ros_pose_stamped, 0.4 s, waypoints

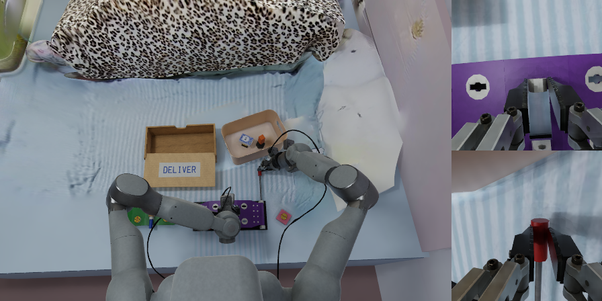R 561 -190 28, 10 42 -90, -2 -91 -42, 17. L 381 -38 70, 41 -5 -91, -2 -100 4, 18. Camera 55 -22 1418, 40 -1 -91, -3 -100 -1
right_pose: {position: {x: 0.5609, y: -0.1901, z: 0.0285}, orientation: {x: -0.975, y: 0.021, z: -0.044, w: 0.216}}
right_gripper: {position: 0.0169}
left_pose: {position: {x: 0.3812, y: -0.0377, z: 0.0696}, orientation: {x: 0.977, y: -0.008, z: 0.210, w: 0.022}}
left_gripper: {position: 0.0184}

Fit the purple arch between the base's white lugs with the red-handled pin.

right_pose: {position: {x: 0.5611, y: -0.1902, z: 0.0285}, orientation: {x: -0.975, y: 0.022, z: -0.044, w: 0.216}}
right_gripper: {position: 0.0000}
left_pose: {position: {x: 0.3830, y: -0.0373, z: 0.0623}, orientation: {x: 0.982, y: -0.006, z: 0.187, w: 0.019}}
left_gripper: {position: 0.0000}
